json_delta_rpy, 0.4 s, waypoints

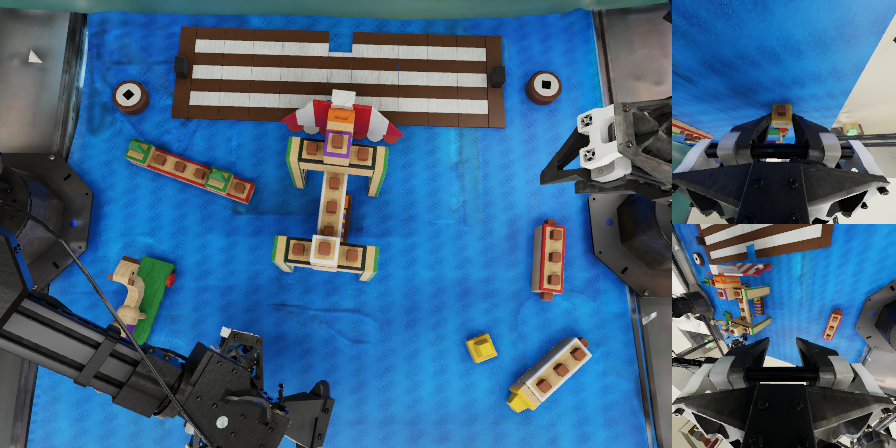R 4 -229 234, 0 45 -89, -5 -89 -45, 45. L -215 178 27, 13 49 -86, -97 25 0, 31. Camera -138 9 678, 20 0 -98, 1 -100 0

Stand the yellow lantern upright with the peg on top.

{"right": {"position": {"x": 0.2, "y": 0.0, "z": 0.4}, "rotation": {"roll": 0.6, "pitch": 0.1, "yaw": 0.1}, "grip": 0.75}, "left": {"position": {"x": -0.3, "y": -1.1, "z": 42.1}, "rotation": {"roll": -2.3, "pitch": -0.9, "yaw": 0.5}, "grip": 0.00}}
